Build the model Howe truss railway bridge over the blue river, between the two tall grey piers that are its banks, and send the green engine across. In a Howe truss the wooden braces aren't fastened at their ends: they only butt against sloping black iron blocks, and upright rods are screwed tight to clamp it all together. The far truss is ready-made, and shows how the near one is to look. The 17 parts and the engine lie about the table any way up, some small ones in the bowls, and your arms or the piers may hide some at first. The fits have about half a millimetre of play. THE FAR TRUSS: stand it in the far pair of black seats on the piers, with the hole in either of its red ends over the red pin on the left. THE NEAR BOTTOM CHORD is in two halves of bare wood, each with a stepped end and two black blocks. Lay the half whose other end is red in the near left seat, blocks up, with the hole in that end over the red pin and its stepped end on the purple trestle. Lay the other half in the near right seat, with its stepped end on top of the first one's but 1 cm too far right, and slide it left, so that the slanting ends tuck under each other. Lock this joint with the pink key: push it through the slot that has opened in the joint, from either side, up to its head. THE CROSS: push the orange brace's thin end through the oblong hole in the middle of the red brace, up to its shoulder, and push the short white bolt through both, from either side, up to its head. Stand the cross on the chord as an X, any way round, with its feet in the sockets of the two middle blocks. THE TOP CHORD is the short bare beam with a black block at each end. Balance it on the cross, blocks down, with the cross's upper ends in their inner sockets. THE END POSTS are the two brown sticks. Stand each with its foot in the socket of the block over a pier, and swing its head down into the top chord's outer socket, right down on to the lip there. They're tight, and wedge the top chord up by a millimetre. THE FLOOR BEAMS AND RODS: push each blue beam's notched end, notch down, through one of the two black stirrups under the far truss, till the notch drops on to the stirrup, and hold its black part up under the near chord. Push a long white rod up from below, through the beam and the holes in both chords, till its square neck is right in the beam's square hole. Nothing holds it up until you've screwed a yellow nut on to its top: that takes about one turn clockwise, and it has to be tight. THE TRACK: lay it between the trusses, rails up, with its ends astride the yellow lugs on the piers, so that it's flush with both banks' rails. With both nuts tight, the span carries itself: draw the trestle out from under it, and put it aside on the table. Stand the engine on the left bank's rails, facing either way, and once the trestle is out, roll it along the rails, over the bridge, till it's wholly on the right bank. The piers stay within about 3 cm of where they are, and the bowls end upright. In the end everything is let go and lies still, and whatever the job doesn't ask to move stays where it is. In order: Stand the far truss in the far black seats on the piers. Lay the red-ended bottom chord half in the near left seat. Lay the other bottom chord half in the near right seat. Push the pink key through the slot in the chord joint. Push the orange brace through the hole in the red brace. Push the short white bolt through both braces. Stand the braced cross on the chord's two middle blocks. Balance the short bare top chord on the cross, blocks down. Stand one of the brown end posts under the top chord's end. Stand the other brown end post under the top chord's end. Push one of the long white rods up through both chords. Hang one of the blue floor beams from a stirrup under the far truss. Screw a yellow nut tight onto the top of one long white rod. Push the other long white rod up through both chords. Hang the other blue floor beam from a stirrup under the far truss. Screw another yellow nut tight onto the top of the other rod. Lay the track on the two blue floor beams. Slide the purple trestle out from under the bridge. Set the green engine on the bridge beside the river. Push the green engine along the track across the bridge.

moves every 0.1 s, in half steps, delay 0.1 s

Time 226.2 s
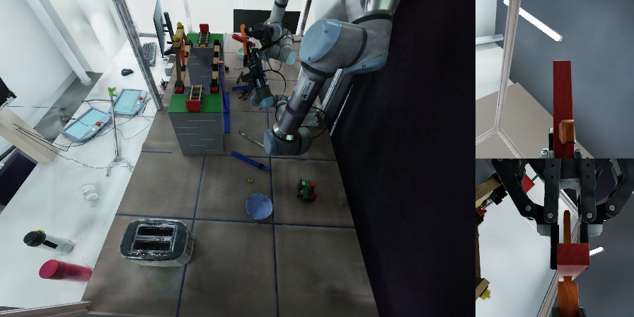C555 R508620525435470430568435466019 L514629519466430563569436466020

R502504494
R502504494
R502504494
R500504494
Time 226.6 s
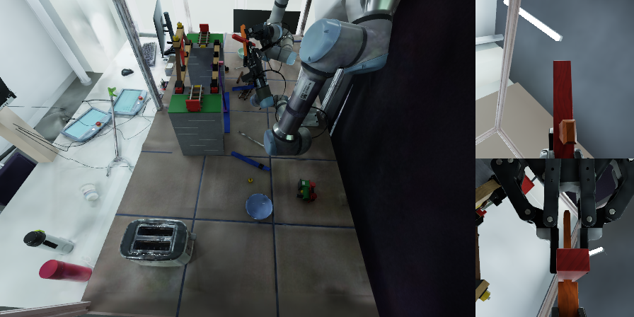C555 R508620524435470430568435466019 L514629519466430563569436466020

R500504496
hold
hold
hold
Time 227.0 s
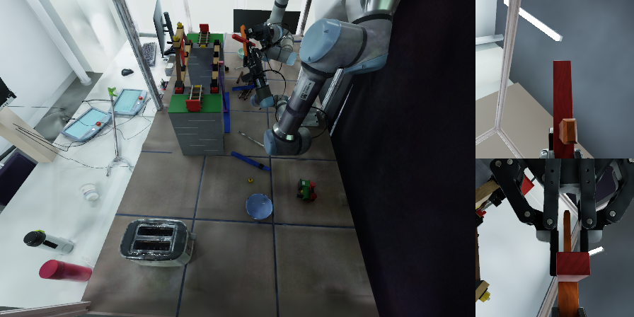C555 R508620524435470430568435466019 L514629519466430563569436466020

hold
R500502498502500500515
R500502498502500500515
R502502498502500500515
R502502498502500500515
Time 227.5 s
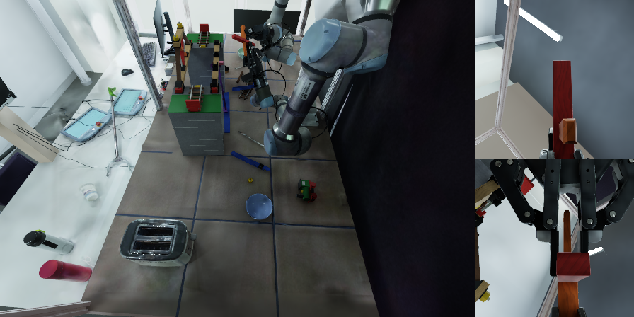C555 R508620524435470430568435466019 L514629519466430563569436466020

R502502498500500500514
hold
hold
hold
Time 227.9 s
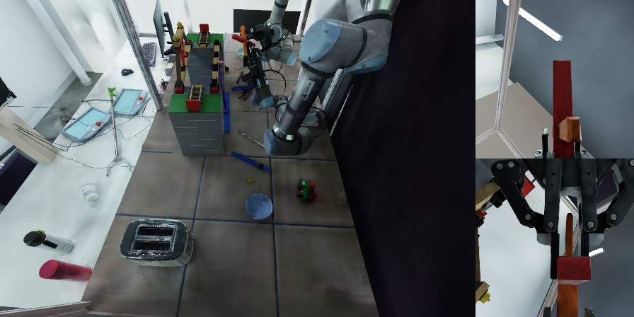C555 R508621523435470430568435465034 L514629519466430563569436466020

hold
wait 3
R504502508
R511506513
R515508517
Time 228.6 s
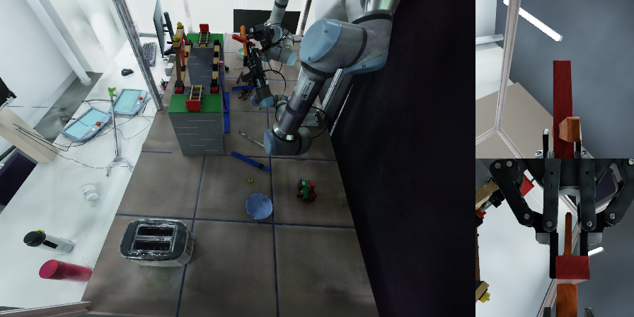C555 R508621524435470430568435466034 L514629519466430563569436466020

R519506521
R519506523
R519506521
R517506521
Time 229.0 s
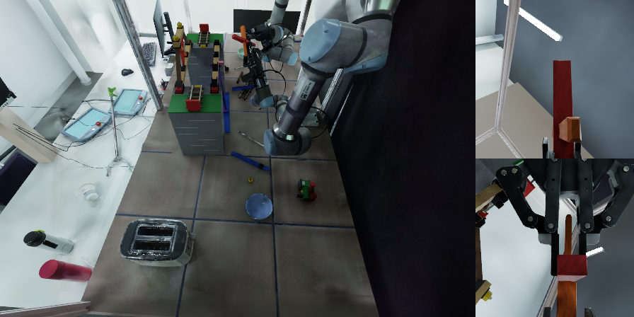C555 R510622526435470430568435466034 L514629519466430563569436466020

R517504519
R515504517
R513502515
R511500513
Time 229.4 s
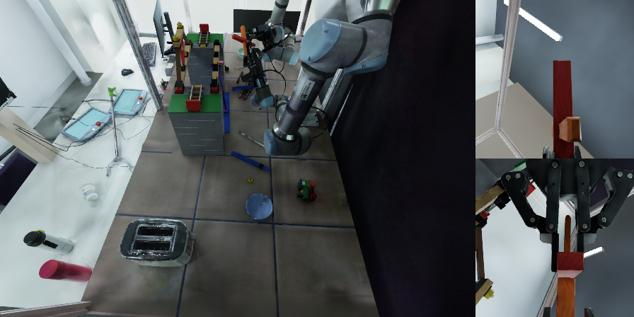C555 R512622528435470430568435466034 L514629519466430563569436466020

R511498513
R511496511
R509496512
R509496510
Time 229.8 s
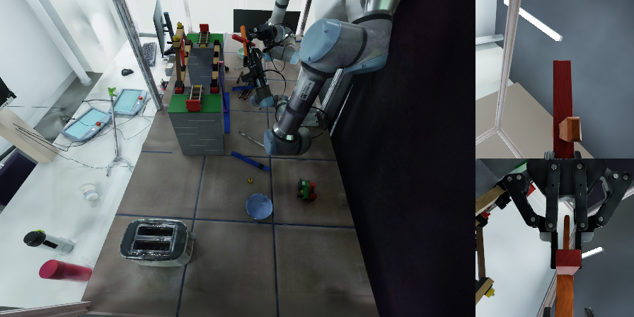C555 R514622529435470430568435466034 L514629519466430563569436466020

R509496510
R509496510
R507496510
R506496508
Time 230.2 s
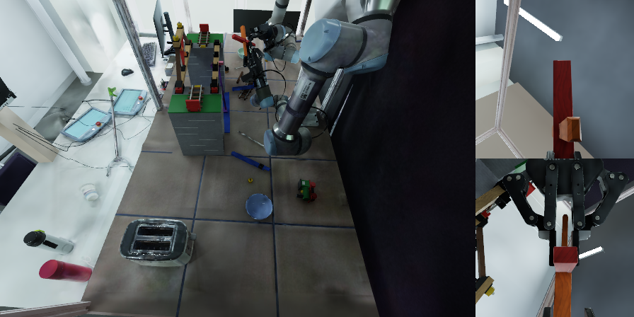C555 R514622530435470430568435466034 L514629519466430563569436466020

R506496508
R506496508
R506496508
R506496508
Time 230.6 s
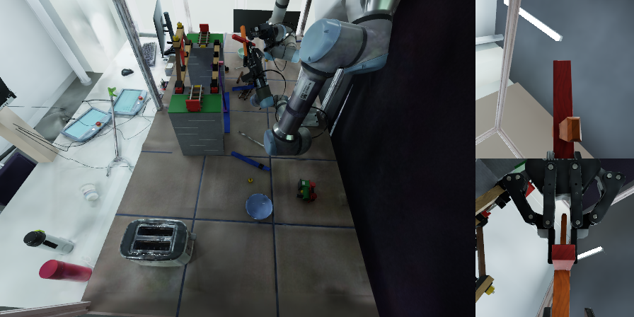C555 R515622531435470430568435466034 L514629519466430563569436466020

R506496508
R506496508
R506496508
R504496506
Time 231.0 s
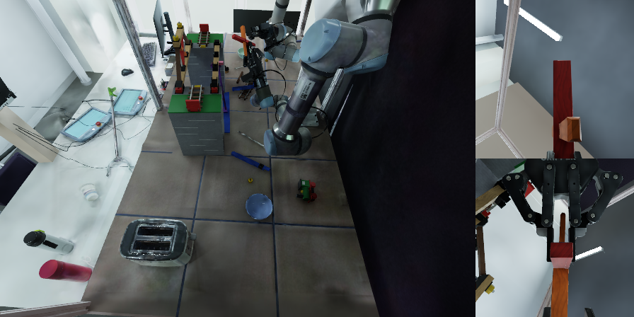C555 R516622532435470430568435466034 L514629519466430563569436466020

R502496506
R502498504
R502498504
hold
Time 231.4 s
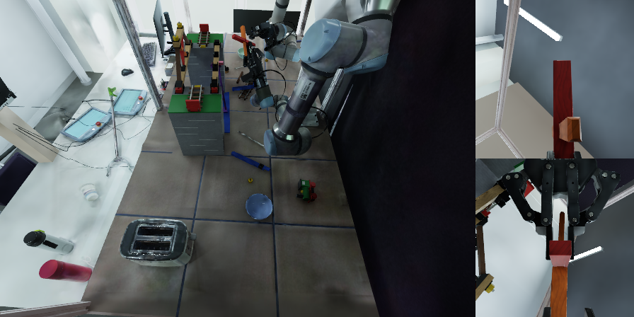C555 R516621532435470430568435466034 L514629519466430563569436466020

hold
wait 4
R496508508504498498500
R488530535510496497500
R476562575518492493500
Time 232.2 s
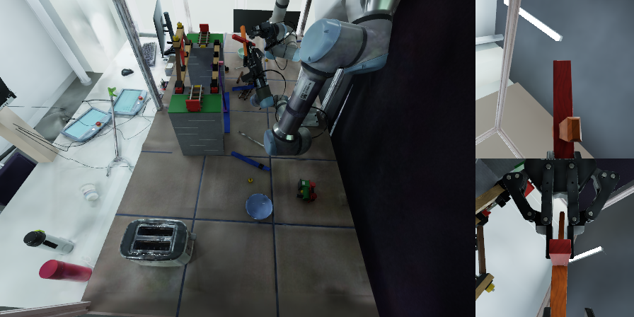C555 R516622533435470430568435465034 L514629519466430563569436466020

R465594624527490488500
R460622674535490480500
R460636717541492472500
R470606678533496476500
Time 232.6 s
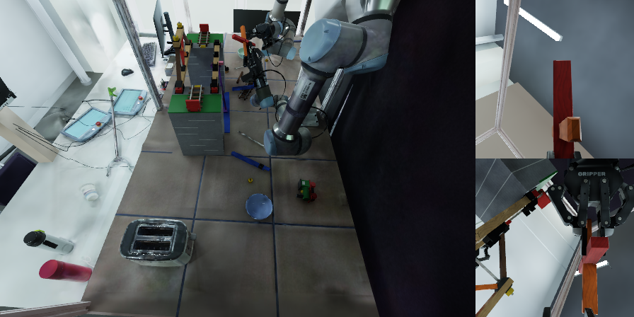C555 R513632545437480425566436461034 L514629519466430563569436466020

R479602693534498470500
R487592695532502468500
R495584693530504468500
R499566662525506473500
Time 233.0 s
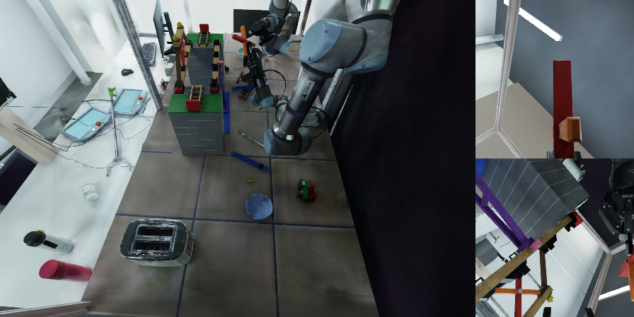C555 R509645569437499422559435453034 L514629519466430563569436466020

R500544614517506479500
R502524570509504487500
R500512536506502494500
R501506518
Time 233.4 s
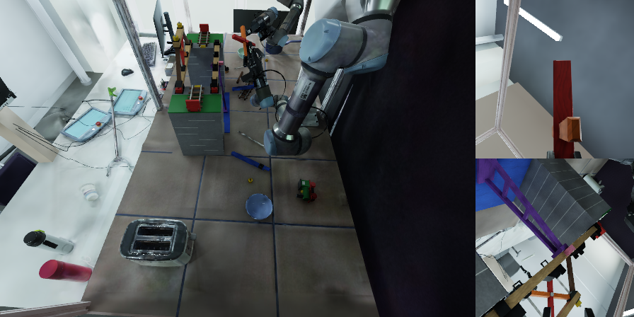C555 R509651584436512424552434446034 L514629519466430563569436466020

R500502508
R500500504
hold
hold
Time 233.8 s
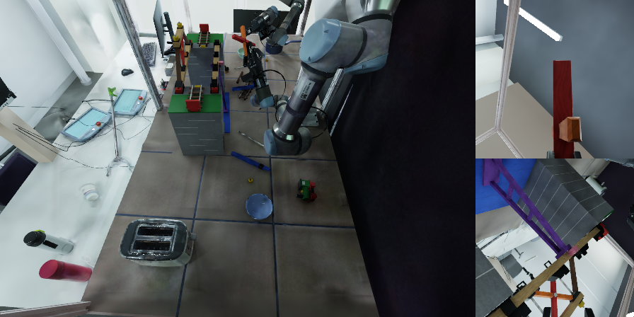C555 R510652586436513424551434445034 L514629519466430563569436466020

hold
R496506502500500498500
R488524507504502492500
R475550517509506483500
R458586534517512473500
R439622557524518461500
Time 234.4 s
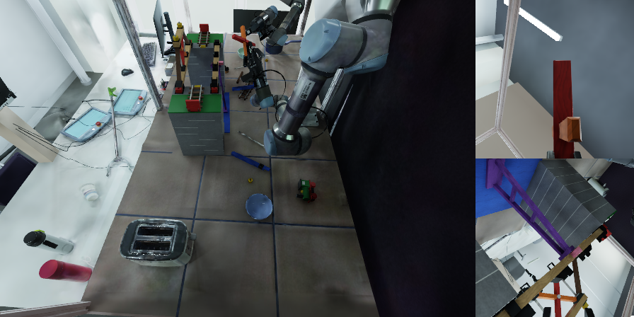C555 R508654587436516425549433444034 L514629519466430563569436466020

R425656588529526448500
R413684623533538436500
R407706663532550424500
R428664640525542439500
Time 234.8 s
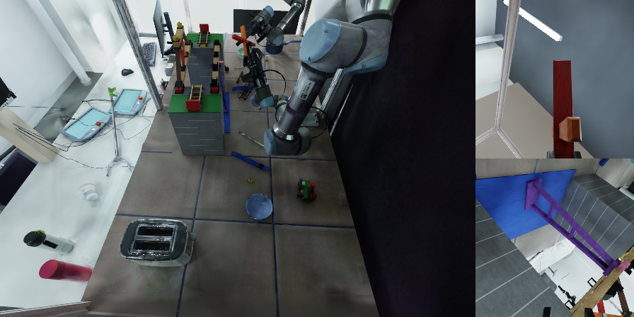C555 R500671596434537434529432432034 L514629519466430563569436466020

R433670674522554433500
R441676710520568425500
R456640675517556439500
R466650714514572431500
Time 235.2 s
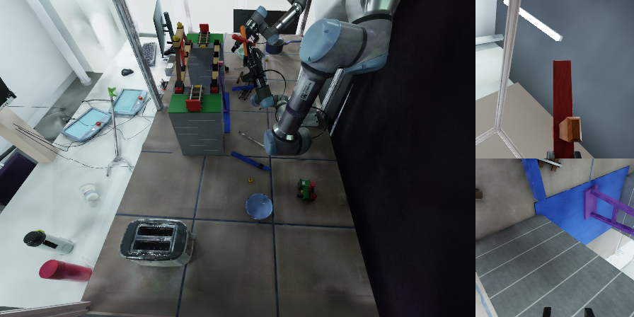C555 R491692616436562454494437423034 L514629519466430563569436466020

R482650749512588423500
R491618707509574439500
R509620740506592432500
R532614761504608428500
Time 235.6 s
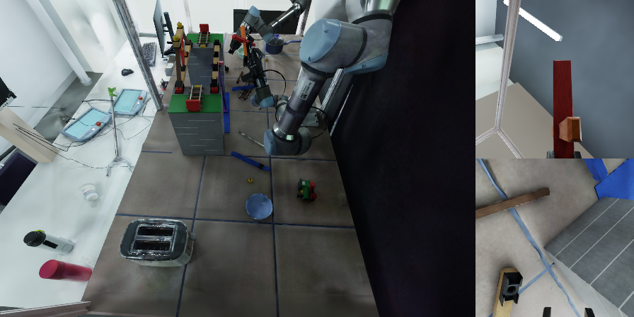C555 R488711646448583479449450430034 L514629519466430563569436466020

R532588711503588444500
R555582729499604438500
R575574732497616438500
R597566741494632434500
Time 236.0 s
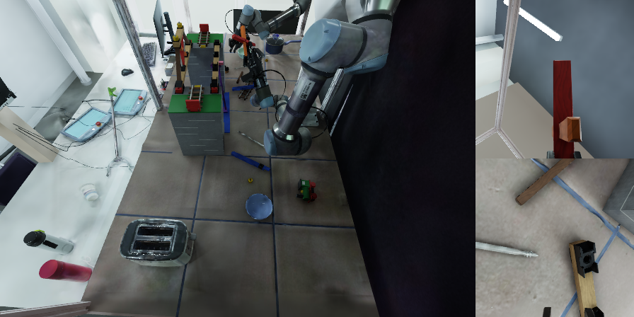C555 R491721670465593496418467454034 L514629519466430563569436466020

R582548688495608450500
R596538675493612452500
R601528657491612454500
R606522646491616454500
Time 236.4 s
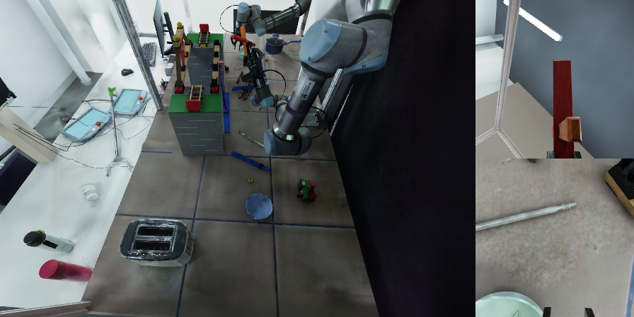C555 R502728695488599506401488501034 L514629519466430563569436466020

R605516630492614456500
R596510609492604462500
R579506582492588470500
R557504557495564478500
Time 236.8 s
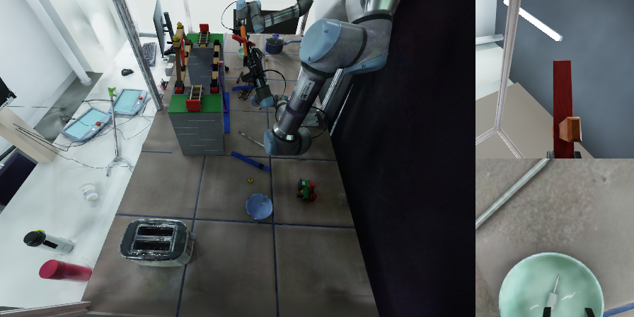C555 R515730713510599502414508550034 L514629519466430563569436466020

R538502536497542486500
R521502521498524492500
R511502511500512496500
R504502506500506498500
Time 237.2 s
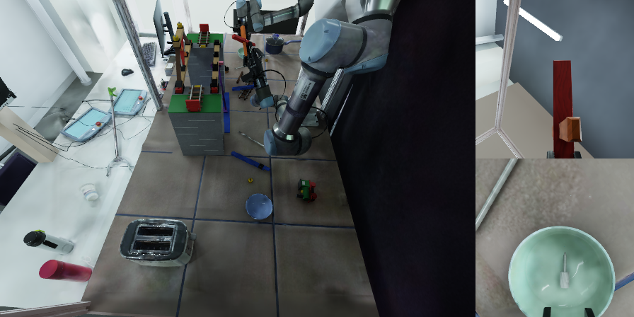C555 R520730717516599498424513564034 L514629519466430563569436466020

R502502502
hold
hold
hold
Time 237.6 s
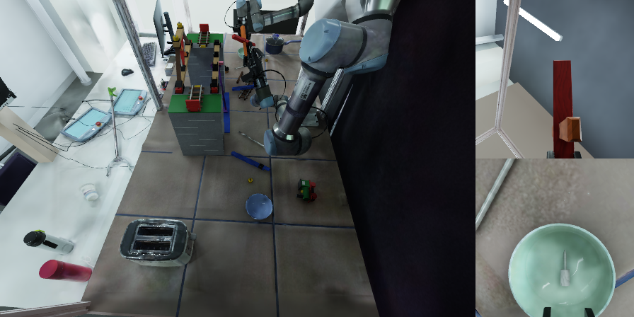C555 R520730717516599498425514565034 L514629519466430563569436466020

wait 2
R500512498500498498491
R498524494500498498491
R498534492500498496491
R498534492
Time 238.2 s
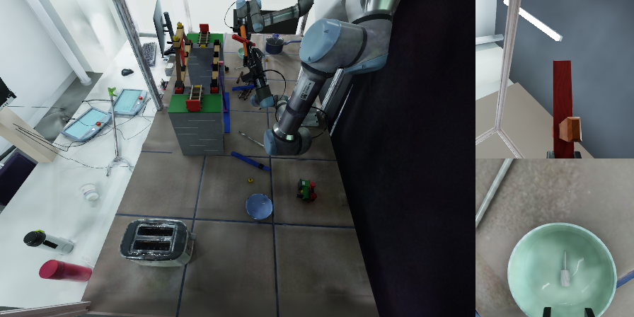C555 R520732717517599498425514564029 L514629519466430563569436466020

R497538490500498496495
R497540490
R497544490500496496500
R497546490
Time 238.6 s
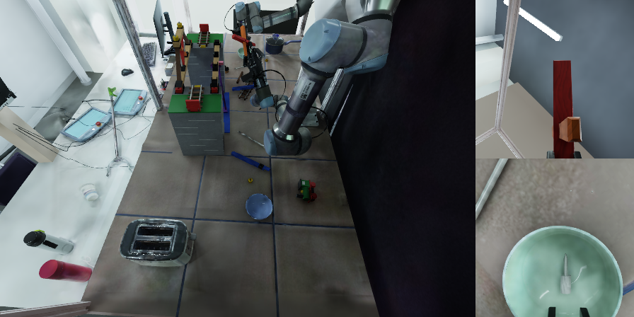C555 R520736716518598498425515564025 L514629519466430563569436466020

R497548490500496494500
R498540492
R502540492
R504540494
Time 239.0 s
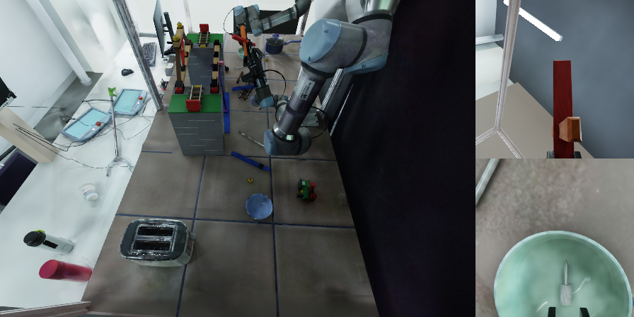C555 R520742715521598498424517563025 L514629519466430563569436466020

R506542494
R504538496
R506540496
R506540498
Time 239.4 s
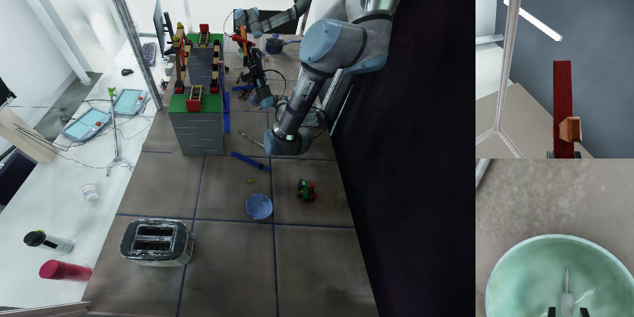C555 R520747715521598498424518563025 L514629519466430563569436466020

R506532498
R506528500
R504526500
R504518500
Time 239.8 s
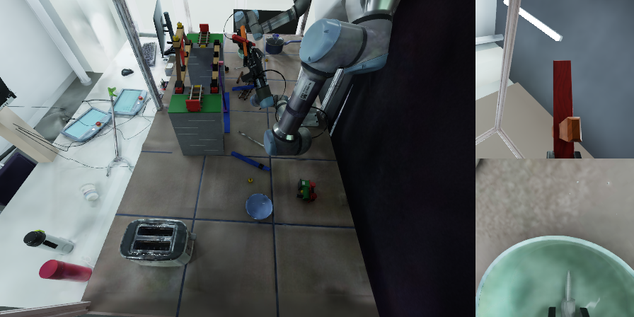C555 R521751714521598498424518563025 L514629519466430563569436466020

R502512500
R500508500
hold
hold
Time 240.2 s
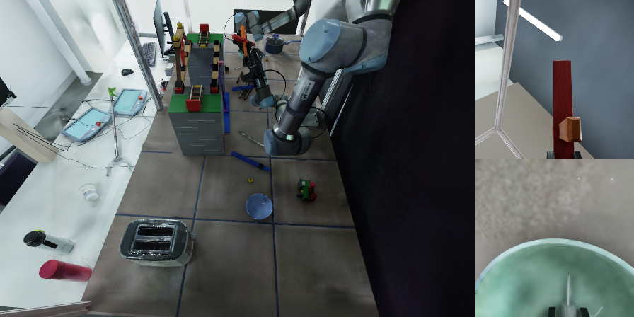C555 R521752714521598498424518563025 L514629519466430563569436466020

hold
R500500500500500500475
R500500500500500500475
R502500500500500500475
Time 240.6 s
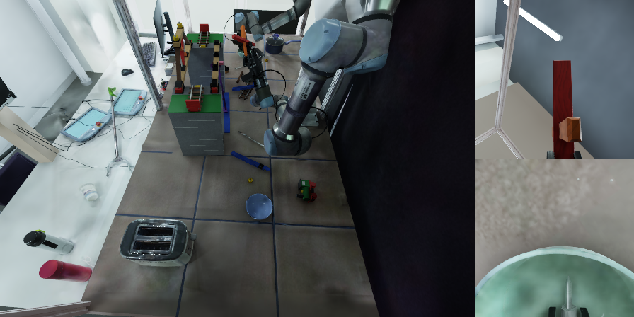C555 R521752714521598498424517563025 L514629519466430563569436466020

hold
R500498500500500500484
R500498500500500500486
R500498500500500500486
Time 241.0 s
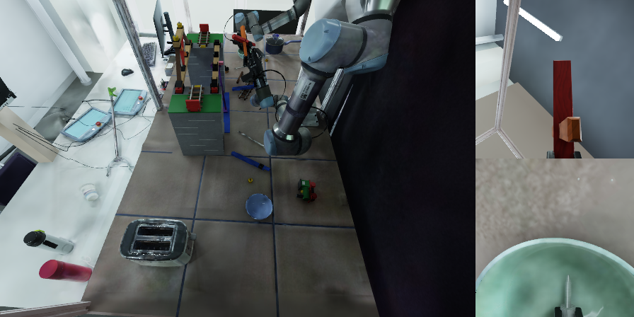C555 R521752714521598498424517563014 L514629519466430563569436466020

R500498500500500500486
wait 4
R500488500
R500476500
R500478500
R500470500
R500466500
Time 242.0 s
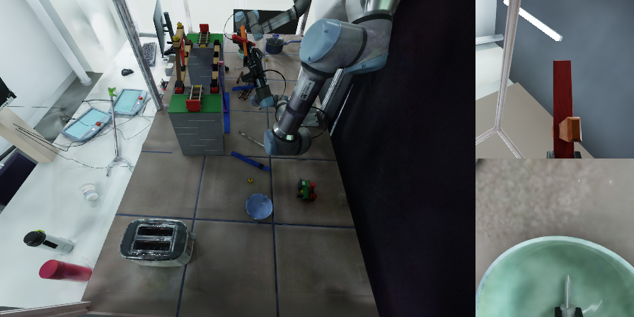C555 R521750714521598498424517563014 L514629519466430563569436466020

R500460500
R500456500
R502460500
R502458500
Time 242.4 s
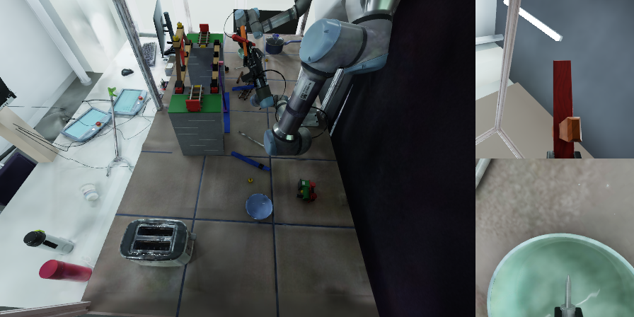C555 R521745714521598498424517563014 L514629519466430563569436466020

R502458500
R500456498
R500458498
R500468498
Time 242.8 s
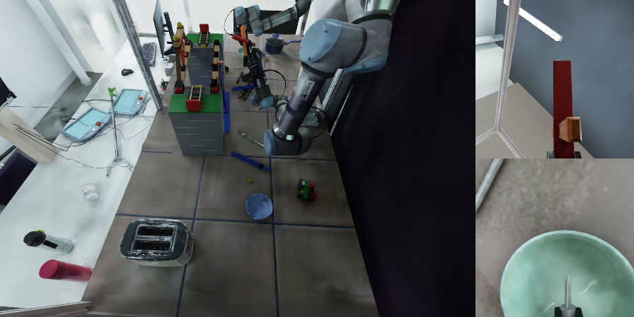C555 R521740714521598498424517563014 L514629519466430563569436466020

R500480500
R500490500
R500496500
hold
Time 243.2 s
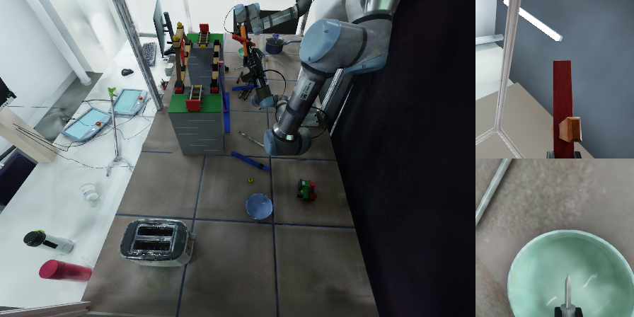C555 R521737714521598498424517563014 L514629519466430563569436466020

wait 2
L502500500
L504500502502504496490
L510498503504512492490
L516498507507520488490
L525498511509530481490
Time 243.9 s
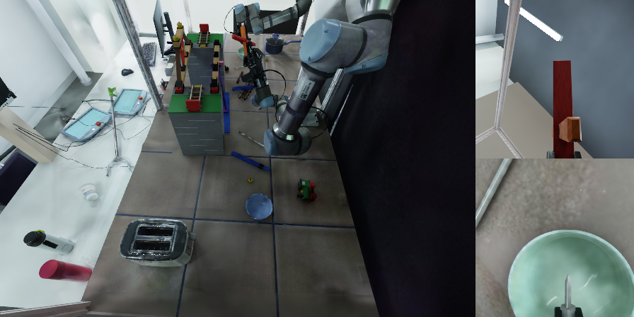C555 R521737714521598498424517563014 L514629519466430563567435465020

L533498514513538477490
L539496518514546471490
L545496520514554465490
L549494521516560461490
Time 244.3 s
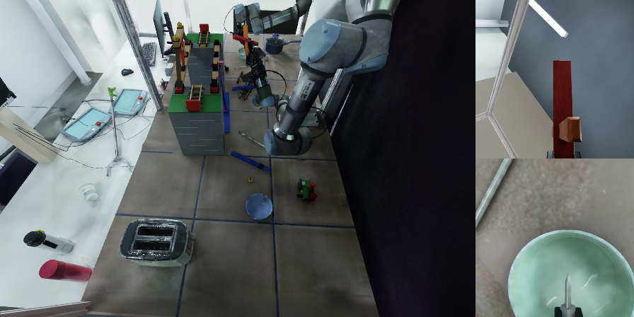C555 R521737714521598498424517563014 L518629521470430565553431451020

L555492523516566457490
L559494523515570453490
L563494523515574451490
L565494522515578447490
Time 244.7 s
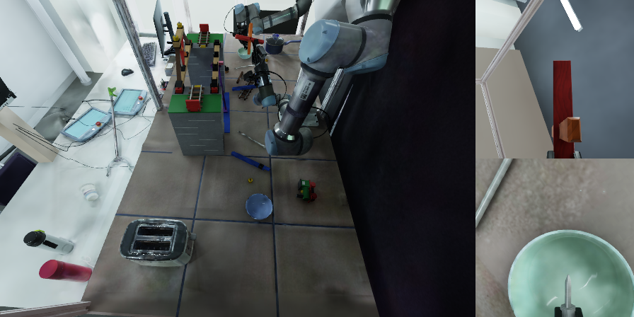C555 R521737714521598498424517563014 L525628524476431568524428435020

L567494522515580445490
L569494522513580443490
L569494520511582441490
L569494520509582441490
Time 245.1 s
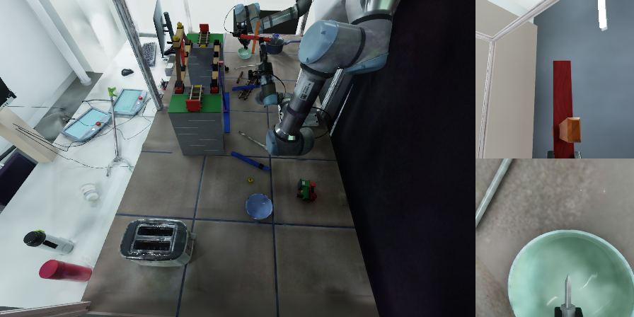C555 R521737714521598498424518563014 L533627526483431571484431429020

L569494518507580442490
L567496516505578444490
L567496514503576444490
L563496515503572446490
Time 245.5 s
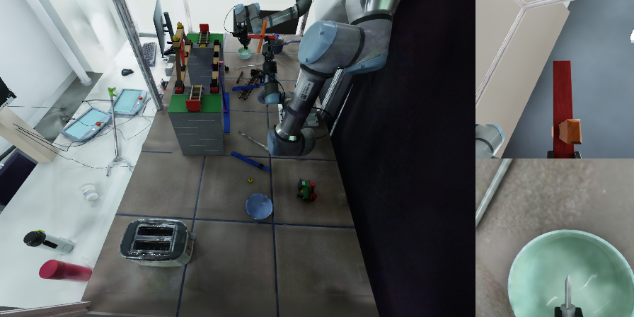C555 R521737714521598498424518563014 L541627529491432573446442439020

L561496513501568450490
L555496511499562454490
L551496509500556458490
L544498508498548462490
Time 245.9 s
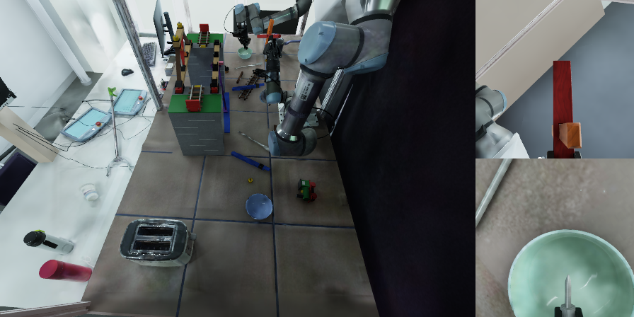C555 R521737714521598498424518563014 L547626530496433574423454455020

L538498506498542468490
L530498504499532474490
L522498503499524482490
L514500501499516488490
